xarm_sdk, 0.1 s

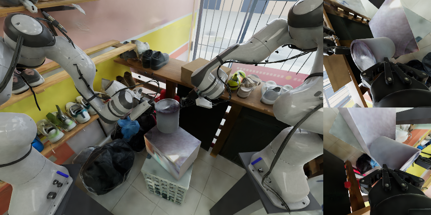R 440 -153 -21, 9 60 -80, -31 78 55, 0. L 395 27 -24, 14 -61 -78, -19 76 -62, 0. Camera -235 0 624, 73 -3 -69, -6 -100 -2
right.set_servo_cartesian([440.4, -153.3, -20.7, 145.4, 14.9, -168.6])
right.set_gripper_position(0)
left.set_servo_cartesian([395.1, 27.0, -24.2, -141.6, -0.6, -166.4])
left.set_gripper_position(0)

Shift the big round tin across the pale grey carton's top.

right.set_servo_cartesian([429.3, -118.8, -18.8, 141.9, 14.7, -166.3])
right.set_gripper_position(4)
left.set_servo_cartesian([403.7, -4.4, -13.3, -137.4, -0.5, -167.8])
